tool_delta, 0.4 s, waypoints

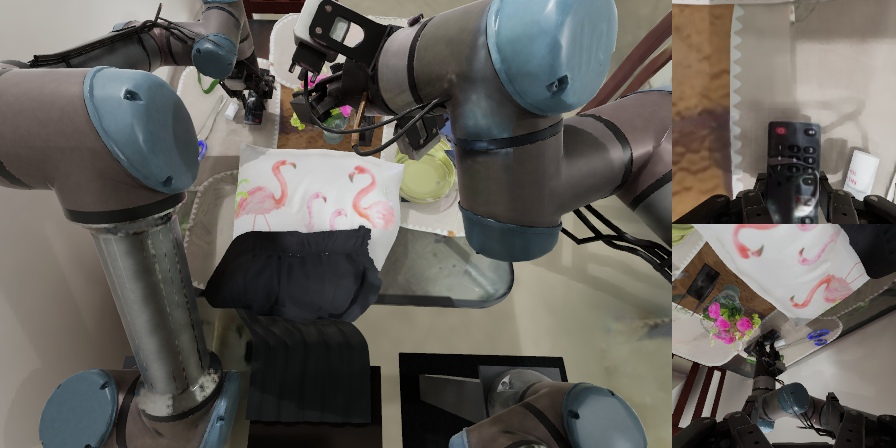R -25 344 345, -53 64 55, -73 0 -69, 64. L -226 722 660, 0 100 0, -100 0 3, 46. Camera 760, 0 92 39, 100 0 0

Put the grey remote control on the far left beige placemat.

R500500500500500500501 L500499506500500500460
